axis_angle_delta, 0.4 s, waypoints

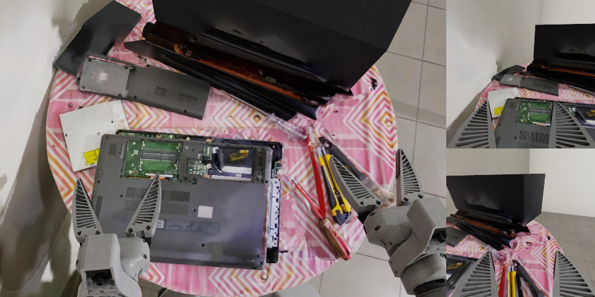R 515 -219 126, 90 2 -44, 2 -100 -1, 119. L 509 227 129, 90 0 -43, -1 -100 -2, 119. Base. Camera 382 107 770, 26 -10 -96, -10 -99 7

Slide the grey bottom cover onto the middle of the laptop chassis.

right position: 0.0 0.1 0.0; rotation: -0.02 0.08 1.00 0.7; gripper: 7.9
left position: 0.0 0.1 0.0; rotation: -0.02 0.25 -0.97 0.4; gripper: 7.9
base: 0.0 0.0 0.0
